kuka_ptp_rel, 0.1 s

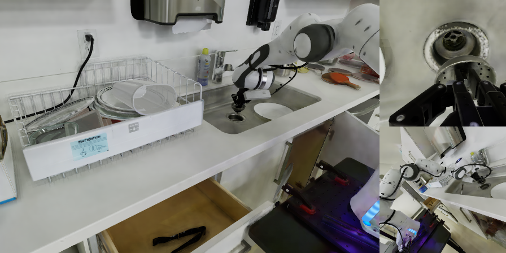R joints -13 67 -10 -72 20 159 -13, 759 -288 -73, 33 -12 -94, 35 94 0, 15. Camera -29 705 499, 66 -55 -50, -61 -79 7

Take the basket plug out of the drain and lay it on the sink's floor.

PTP_REL {A1 -1.25, A2 -1.54, A3 1.88, A4 -1.53, A5 0.99, A6 -2.35, A7 -1.15}
GRIP(0.0)
